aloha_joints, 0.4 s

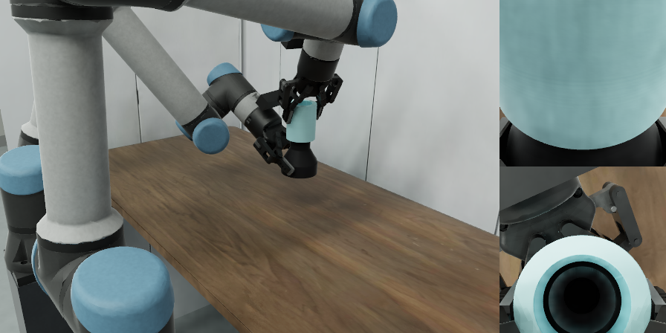R joints -176 -87 100 -109 -67 -75, 512 14 231, 7 40 -92, 99 -17 0, 60. L joints -202 -72 125 -183 -130 37, 513 13 117, 21 -78 -59, -96 -26 0, 77. Camera -161 -741 502, 54 76 -36, 82 -58 0
[-3.534, -1.254, 2.185, -3.199, -2.266, 0.650, 0.91, -3.078, -1.515, 1.740, -1.901, -1.169, -1.313, 0.71]

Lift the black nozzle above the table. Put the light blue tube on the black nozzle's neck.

[-3.534, -1.254, 2.185, -3.199, -2.266, 0.650, 0.44, -3.078, -1.504, 1.776, -1.947, -1.169, -1.313, 0.23]
